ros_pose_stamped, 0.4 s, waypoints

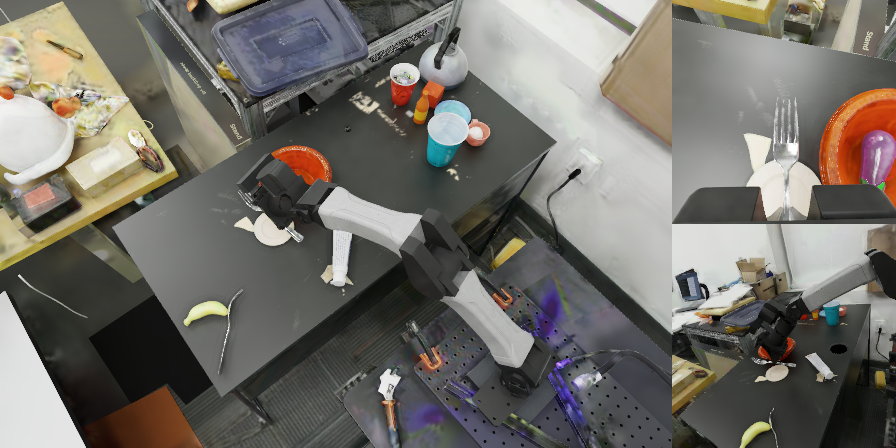R 597 155 64, 66 15 -74, 23 -97 1, 6. Camera 100 398 1071, 35 -30 -89, -64 -77 1
pose: {position: {x: 0.5965, y: 0.1547, z: 0.0638}, orientation: {x: -0.926, y: -0.112, z: -0.359, w: 0.039}}
gripper: {position: 0.0055}

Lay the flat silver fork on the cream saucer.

pose: {position: {x: 0.5926, y: 0.1595, z: 0.0290}, orientation: {x: -0.934, y: -0.126, z: -0.332, w: 0.043}}
gripper: {position: 0.0000}
